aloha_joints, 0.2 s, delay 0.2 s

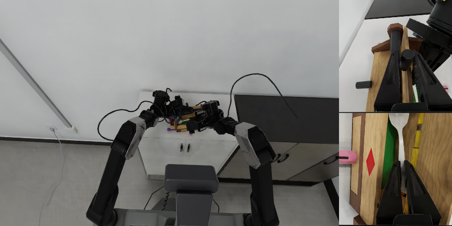R joints 27 126 -86 2 16 -85, 456 -49 74, 48 58 -66, 68 22 70, 7. L joints -27 135 -99 -15 -47 31, 467 -41 143, 23 -94 -26, -96 -17 -22, 17. Camera -84 50 927, 56 2 -83, 3 -100 0
[-0.473, 2.359, -1.734, -0.269, -0.818, 0.550, 0.16, 0.466, 2.196, -1.507, 0.038, 0.272, -1.478, 0.07]

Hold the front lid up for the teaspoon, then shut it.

[-0.473, 2.359, -1.734, -0.269, -0.818, 0.550, 0.16, 0.462, 2.196, -1.500, 0.034, 0.276, -1.478, 0.00]
